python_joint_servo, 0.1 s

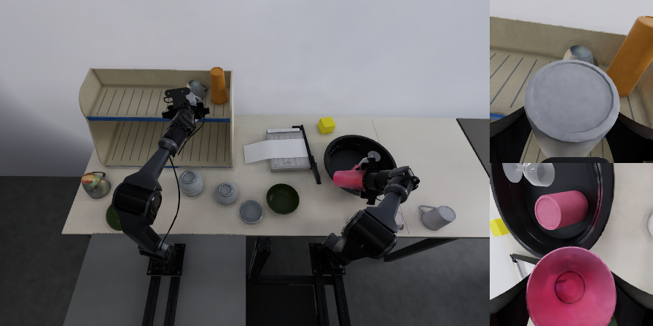R joints -43 76 -50 29 57 32, 245 -421 189, 49 9 -87, -87 3 -49, 74. L joints -15 94 -80 42 30 -51, 490 228 317, 85 10 -51, 12 -99 2, 73. Camera -181 33 1017, 52 -2 -86, -1 -100 2
right.servo_j([-0.754, 1.328, -0.881, 0.500, 0.987, 0.556])
right.gripper.move(0.074)
left.servo_j([-0.258, 1.638, -1.396, 0.737, 0.528, -0.897])
left.gripper.move(0.073)

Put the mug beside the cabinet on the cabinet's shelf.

right.servo_j([-0.665, 1.275, -0.790, 0.605, 0.954, 0.648])
right.gripper.move(0.033)
left.servo_j([-0.310, 1.761, -1.588, 0.760, 0.658, -0.931])
left.gripper.move(0.032)
